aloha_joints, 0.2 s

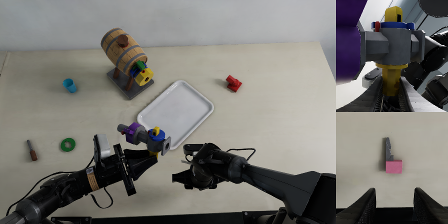R joints 52 94 -45 7 51 48, 134 -100 68, -9 0 -100, -2 -100 0, 45. L joints -30 68 -14 49 -55 -62, 172 38 256, 35 -93 -7, -80 -34 50, 20. Camera 2 -4 857, 44 -1 -90, -3 -100 0
[-0.524, 1.184, -0.249, 0.860, -0.965, -1.083, 0.20, 0.914, 1.644, -0.793, 0.127, 0.884, 0.839, 0.45]

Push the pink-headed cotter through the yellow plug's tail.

[-0.524, 1.184, -0.249, 0.860, -0.965, -1.083, 0.08, 0.922, 1.704, -0.746, 0.143, 0.777, 0.832, 0.45]
